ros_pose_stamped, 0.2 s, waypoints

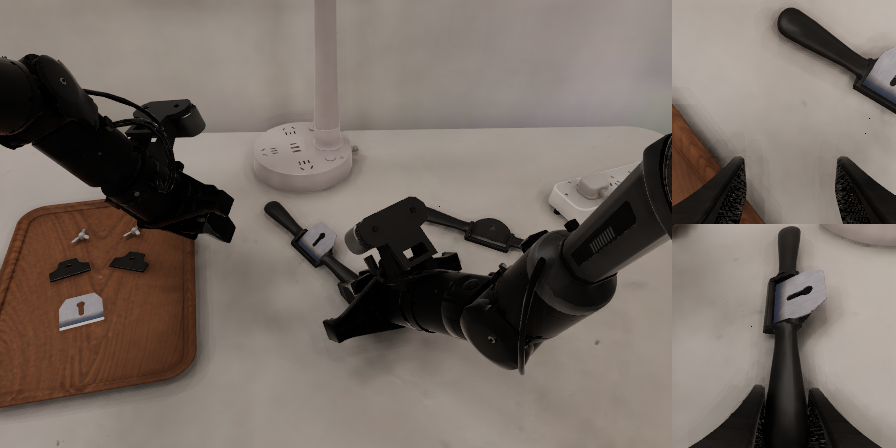R 437 -49 11, 68 50 -54, 59 -81 0, 22. L 491 121 50, 32 -45 -83, -44 -85 28, 46. Camera -5 -20 468, 77 -1 -64, -1 -100 0
right_pose: {position: {x: 0.4369, y: -0.0492, z: 0.0112}, orientation: {x: -0.834, y: -0.272, z: -0.455, w: 0.151}}
right_gripper: {position: 0.0216}
left_pose: {position: {x: 0.4908, y: 0.1207, z: 0.0505}, orientation: {x: 0.938, y: -0.193, z: 0.212, w: 0.194}}
left_gripper: {position: 0.0456}

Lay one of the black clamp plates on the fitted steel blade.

right_pose: {position: {x: 0.4363, y: -0.0493, z: 0.0110}, orientation: {x: -0.833, y: -0.277, z: -0.455, w: 0.149}}
right_gripper: {position: 0.0183}
left_pose: {position: {x: 0.4844, y: 0.1882, z: 0.0556}, orientation: {x: 0.979, y: -0.043, z: 0.135, w: 0.148}}
left_gripper: {position: 0.0401}
